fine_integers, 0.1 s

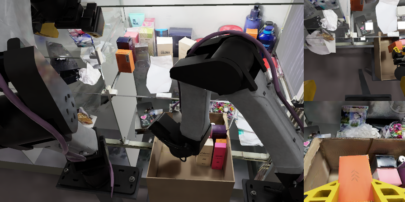R 256 37 -83, 83 2 -55, 7 -99 7, 28. L 197 278 305, 47 1 -88, 2 -100 0, 94. Camera -243 5 552, 68 18 -71, 16 -98 -8
25605,3669,-8250,27398,1531,14778,2807,19658,27808,30474,-30412,-267,-7548,9440

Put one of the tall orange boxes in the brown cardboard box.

26179,4974,-11395,27638,1115,15401,2269,19655,27803,30476,-30414,-268,-7548,9440
